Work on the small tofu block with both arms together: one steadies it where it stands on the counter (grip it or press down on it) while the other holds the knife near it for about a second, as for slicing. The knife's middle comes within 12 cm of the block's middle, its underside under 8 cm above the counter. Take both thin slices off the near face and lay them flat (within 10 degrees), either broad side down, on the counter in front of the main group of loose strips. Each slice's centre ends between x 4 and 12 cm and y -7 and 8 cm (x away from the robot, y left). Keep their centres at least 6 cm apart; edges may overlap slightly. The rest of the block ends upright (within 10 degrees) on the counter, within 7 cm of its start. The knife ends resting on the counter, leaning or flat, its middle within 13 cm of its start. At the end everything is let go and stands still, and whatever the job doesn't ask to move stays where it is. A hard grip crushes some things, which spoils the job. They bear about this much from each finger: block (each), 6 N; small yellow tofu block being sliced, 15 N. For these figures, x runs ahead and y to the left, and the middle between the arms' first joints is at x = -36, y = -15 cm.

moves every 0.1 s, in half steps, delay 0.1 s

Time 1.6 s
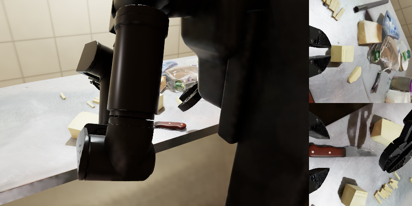C528 R524603438435576510516500599056e634572421 L487597454537561570588500453015e486573333

L508504502e490498499
R503500505 Le490496497
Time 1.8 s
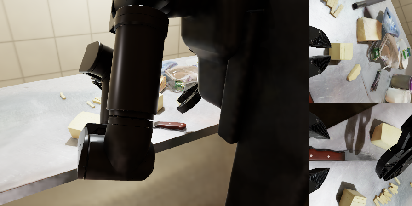C528 R522604436435576508513501599056e633572424 L489597455538561569588500452015e486573334

R503500505
R501502504
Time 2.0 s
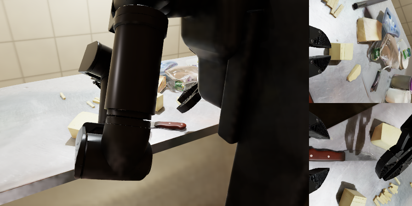C528 R522603436435576508513501599056e633572424 L489598455538561569588500452015e485573333

R500502506
hold
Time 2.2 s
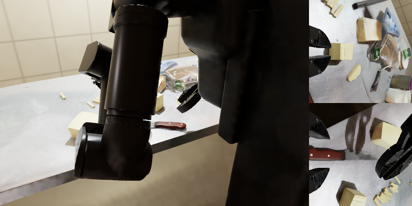C528 R523604436436576508513500599056e633572425 L489598455538561569588500452015e485573333

hold
hold
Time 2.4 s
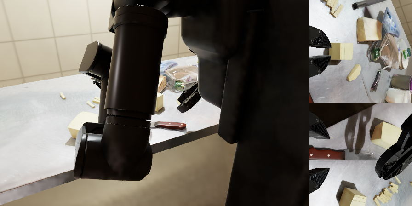C528 R522604436436576508513500599056e633572425 L489598455538561569588500452015e485573333

hold
hold
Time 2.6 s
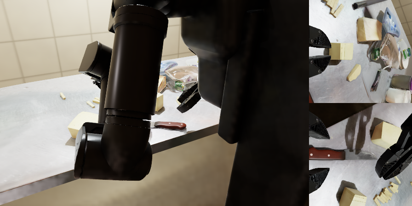C528 R523604437436576508513500599056e633572425 L489598455538561569588500452015e485573333

hold
hold
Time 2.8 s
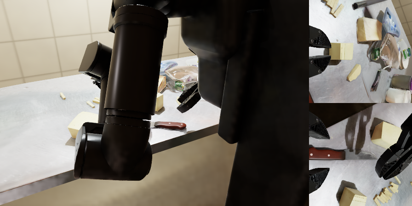C528 R523604437436576508513500599056e632572426 L489598455538561569588500452015e485573333

R491524501 L512508523
R480548504500502500500 L524514545
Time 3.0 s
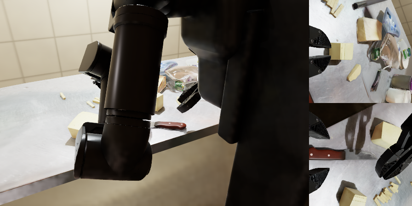C528 R522604437436576509513500599056e633572426 L489598456538562569588500452015e485573334

R475568501499502497500 L539522569
R469572499499502497500e496496539 L547524586
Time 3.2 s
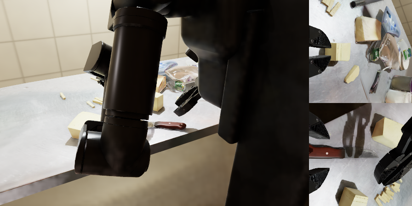C528 R520610438436576510515500599056e634571429 L492600461537562569588500452015e484575339

R471562499e491498537 L543522576
R476552503 L535518561
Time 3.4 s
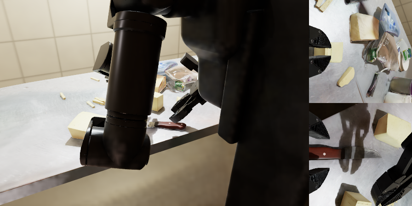C528 R516616439436576510516500599056e633571432 L496602469538562569588500452015e484578347

R480534496 L526518544e491506541
R485522493 L520518536e486504531
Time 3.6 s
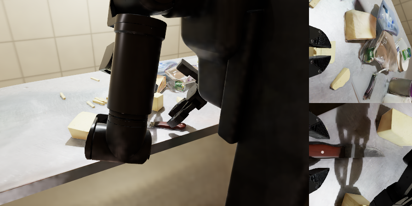C528 R515620439437577511516499599056e633571434 L499604474538562569588500452015e485579352

R489508495499500502460 L510522522
R495500494499500502460 L507524513
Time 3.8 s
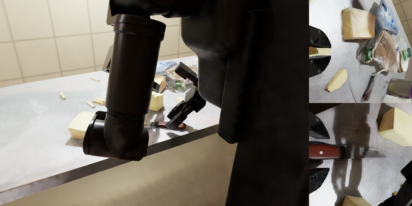C528 R513623439437577511516499599051e632571434 L501606478538561569588500452015e483579355

R498498493498500499460 L506518506
R500500494498498499467 L504512501
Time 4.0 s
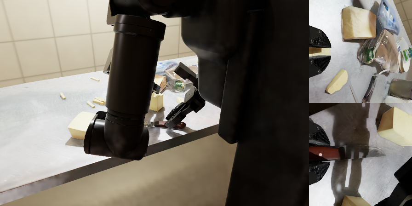C528 R513623439437577511516499599033e631571434 L501608479538561569588500452015e483580355

R497498495499500502467e500498506 L504508499e490498499
R499498497500500500467 L503506499e490498499
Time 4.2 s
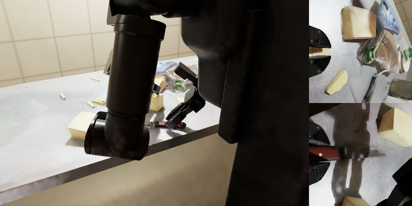C528 R513623439437577510516500599033e631572434 L502608479538561570588500452015e483580355

R499500496 L501506498
L501504498
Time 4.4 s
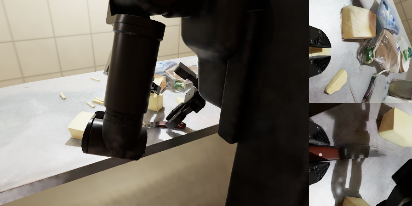C528 R513623439437577510516500599033e631571435 L502609479538561570588500452015e482579355

L501504498
L501504498
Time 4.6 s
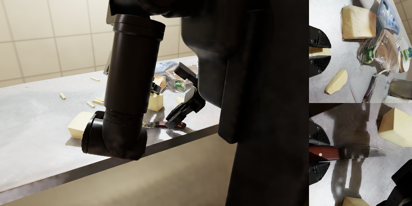C528 R513623439437577510516500599033e631572435 L502609479538561569588500452015e482579355

hold
hold
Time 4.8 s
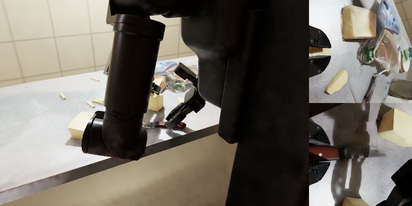C528 R513623439437577510516500599033e631572435 L502609479538561569588500452015e482579355

hold
R501486504
R501472509 L501504498
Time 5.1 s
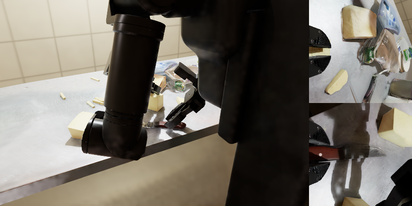C528 R513623438437577510515500599033e631572435 L502609479538561569588500452015e482579355

R500448527 L500504500
R500434540
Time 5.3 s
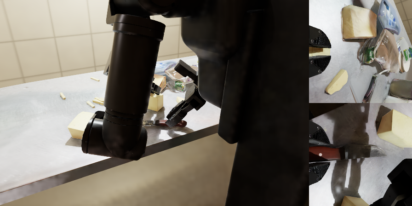C528 R514620439438578509515500599033e630572435 L502609479538561569588500452015e482579355

R499448569503506503490 Le484496499
R504468589503508503490 Le481496500
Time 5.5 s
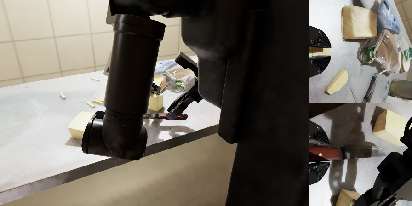C528 R514614443437577509515501599033e628573435 L502609479538561570588500452015e482579355

R508488574e512478554
R508494555e517474553
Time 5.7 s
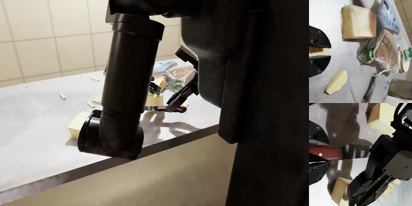C528 R514611450436577510517501599033e628572439 L502609480538561569588500452015e480579355

R506500533
R502498513
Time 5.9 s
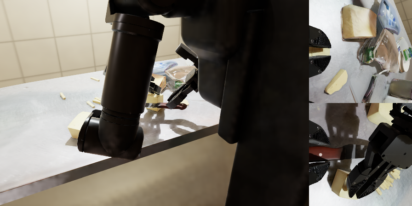C528 R515611455437577511518500598033e629570443 L502609480538561569588500452015e480579355

hold
hold
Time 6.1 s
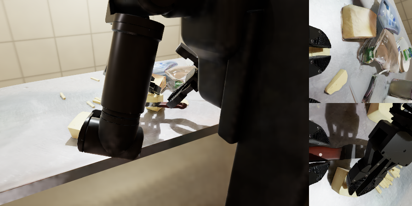C528 R515611456437577512518500598033e629569444 L502609480538561569588500452015e480579355

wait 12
R493508483
R487516467
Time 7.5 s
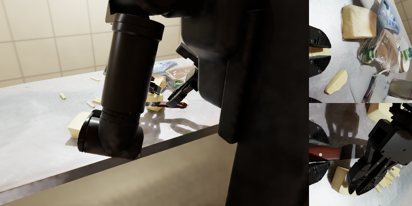C528 R515611456437577512518499598033e629570444 L502609480538561569588500452015e480579355

R487540462
R492558472
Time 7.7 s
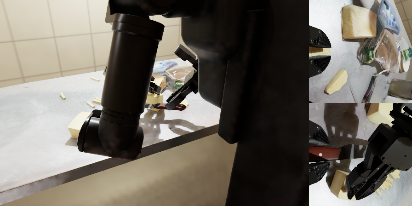C528 R513613453436576513518499598033e629570443 L502609480538561569588500452015e480579355

R504556480e517488507 L495490490499502502540
R505542485 L491476482499502502540e478492491
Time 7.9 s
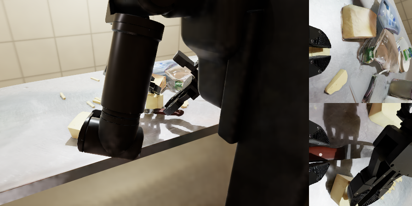C528 R512618451436576512518499598033e630570442 L502609479538561569588500452019e480579355

R503526497 L479482466512500495539
R503516497 L469490459527500487521
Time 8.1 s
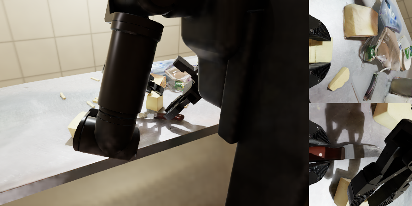C528 R512621450437576512518500598033e631569443 L502607477540560569587499451047e479578352

R503508499500500500519 L467530450523498486510
R501504498498500499519 L468554456518496491500
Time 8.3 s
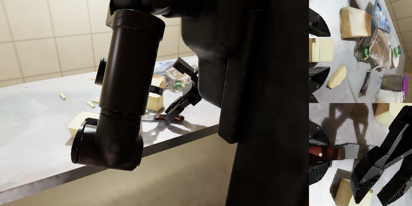C528 R512622450437576512518500598034e631569443 L499607473543550575587500450060e481576342

R501504496498500499517 L478548470512498495500
R503504499500502500507 L485532481508498496500
